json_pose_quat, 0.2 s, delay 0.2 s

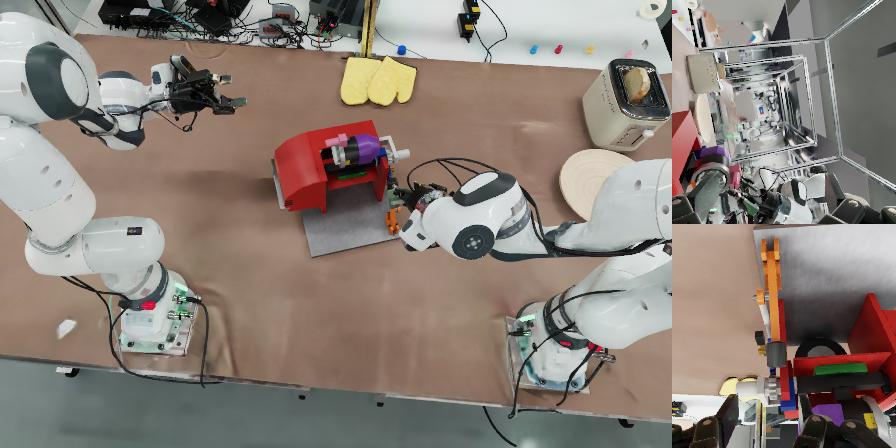R 262 -108 243, 71 24 -67, -30 95 2, 49. L 440 323 347, 3 -98 22, -15 21 97, 85. Camera -283 28 1110, 44 3 -90, 9 -100 1
{"right": {"position": [0.262, -0.108, 0.243], "rotation": [0.403, -0.137, 0.902, 0.070], "gripper": 0.049}, "left": {"position": [0.440, 0.323, 0.347], "rotation": [0.778, 0.624, -0.034, 0.067], "gripper": 0.085}}

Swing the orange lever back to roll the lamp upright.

{"right": {"position": [0.263, -0.104, 0.242], "rotation": [0.393, -0.148, 0.905, 0.066], "gripper": 0.050}}
